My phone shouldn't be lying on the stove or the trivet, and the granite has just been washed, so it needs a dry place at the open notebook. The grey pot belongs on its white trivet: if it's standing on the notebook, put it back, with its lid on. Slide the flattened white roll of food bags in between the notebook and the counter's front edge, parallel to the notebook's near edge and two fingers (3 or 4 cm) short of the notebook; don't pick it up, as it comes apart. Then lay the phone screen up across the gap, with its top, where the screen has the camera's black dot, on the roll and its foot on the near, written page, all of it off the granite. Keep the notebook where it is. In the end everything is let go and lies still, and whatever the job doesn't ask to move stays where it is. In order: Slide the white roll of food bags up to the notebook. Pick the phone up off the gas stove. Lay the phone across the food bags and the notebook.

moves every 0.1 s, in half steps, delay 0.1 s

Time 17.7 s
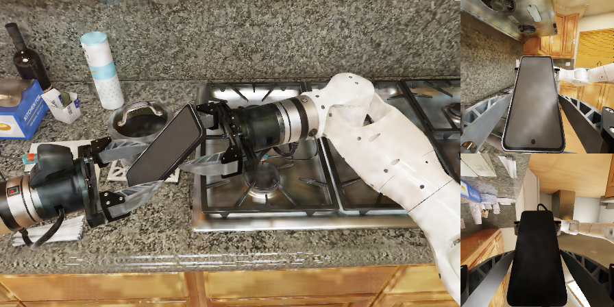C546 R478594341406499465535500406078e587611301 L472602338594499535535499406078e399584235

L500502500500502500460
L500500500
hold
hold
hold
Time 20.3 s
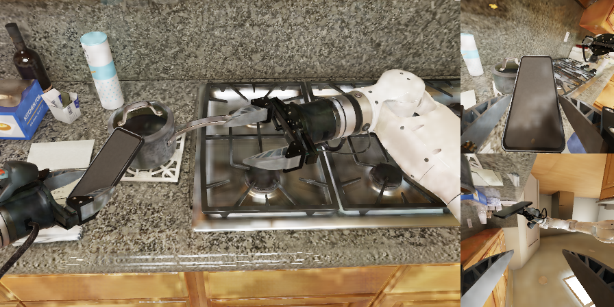C546 R501596346406499465535500406086e596606298 L441625347557536574582484445078e396585215

L435542516481466512490
L434542518481464512490
L434544518480464514490
L436542518480466514490
L434542518480466514490
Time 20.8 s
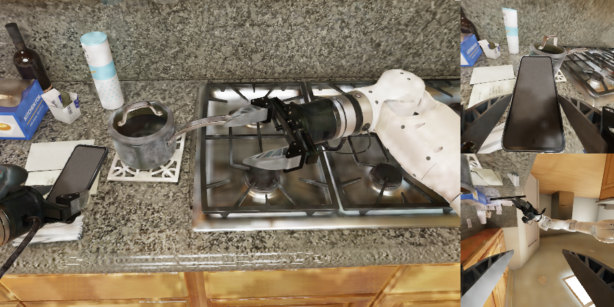C546 R501596346406499465535500406086e597604298 L422637352525556579597487478078e396584216

L432542519478466514490
Re508484500 L432544517480468514490e503510548
Re508482502 L432546517482468514490e504514552
L452550514486476509490
L469548509490484506490
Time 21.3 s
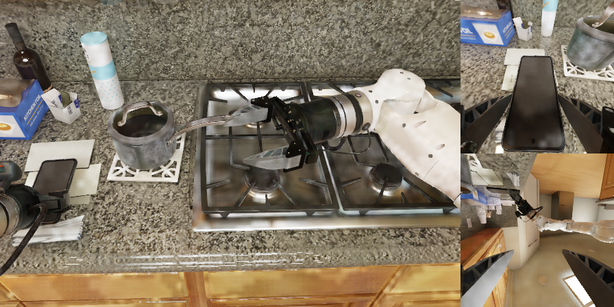C546 R501596346406499465535500406086e598602299 L406649356496571571600498508078e397585226

L479550503495492503490
L490554500
L496542499
L498528500
L498514502
